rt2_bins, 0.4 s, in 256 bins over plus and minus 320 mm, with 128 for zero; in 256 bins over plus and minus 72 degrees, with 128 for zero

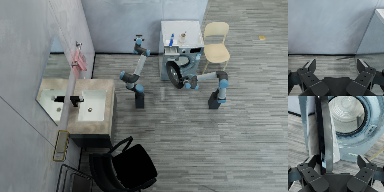R 134 -43 574, 83 5 -55, 19 -96 21, 85. L 499 603 983, 76 0 -64, 1 -100 0, 85. Camera -1782 527 3286, 51 0 -86, 1 -100 0

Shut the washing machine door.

0 133 120 129 125 127 129 0 128 128 128 128 128 128 0
